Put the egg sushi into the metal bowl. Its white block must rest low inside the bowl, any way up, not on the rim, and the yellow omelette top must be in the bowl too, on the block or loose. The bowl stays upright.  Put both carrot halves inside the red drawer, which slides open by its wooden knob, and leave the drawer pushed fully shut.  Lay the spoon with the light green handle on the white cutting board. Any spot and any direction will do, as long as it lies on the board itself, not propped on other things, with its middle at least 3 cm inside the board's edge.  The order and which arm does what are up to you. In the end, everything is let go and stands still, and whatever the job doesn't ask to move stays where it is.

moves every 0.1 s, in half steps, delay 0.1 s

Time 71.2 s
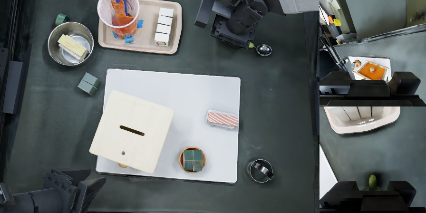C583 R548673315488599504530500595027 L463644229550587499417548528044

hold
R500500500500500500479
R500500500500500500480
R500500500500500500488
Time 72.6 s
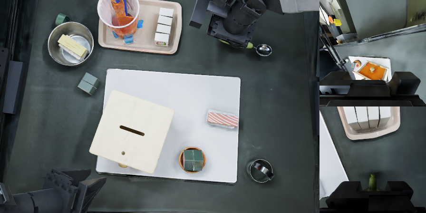C583 R542664309488599504528499596018 L463644229550587499417548528044

R408452386498508501490
R409478388499512498490
R415500393498512494490
R440520418498514494490
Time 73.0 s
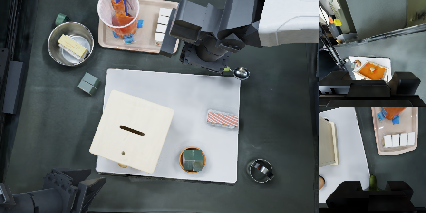C583 R524659289486599504526500596018 L463644229550587499417548528044

R456528441499512496490
R478534472500512497490
R481536494501510502490
R482534505501508504490
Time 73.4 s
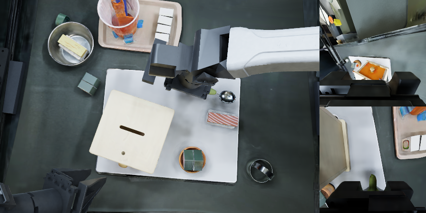C583 R520666281491600503529499596018 L463644229550587499417548528044

R485534506502504506490
R491528504
R493522505
R493512505500502503519
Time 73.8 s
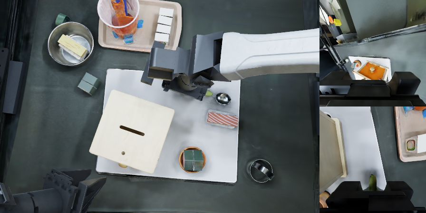C583 R519671281490599504531499595018 L463644229550587499417548528044

R493504505500502503519
R495502503501502502516
R498502504
R498502504
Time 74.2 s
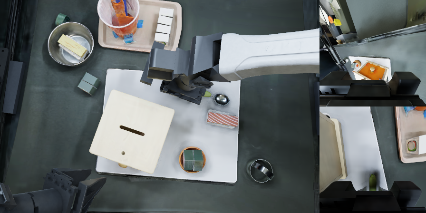C583 R519671281488599504531500595036 L463644229550587499417548528044

R500502503
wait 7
R501478502
R501454502
R508416501
R513380501
R526368499499500506507
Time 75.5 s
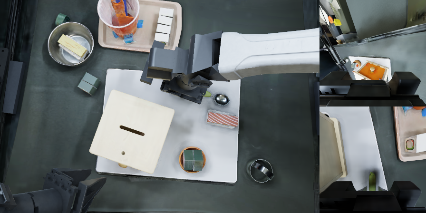C583 R520667281491600504531499595036 L463644229550587499417548528044

R539364497499500506507
R539388497501500504507
R535414497
R523444498
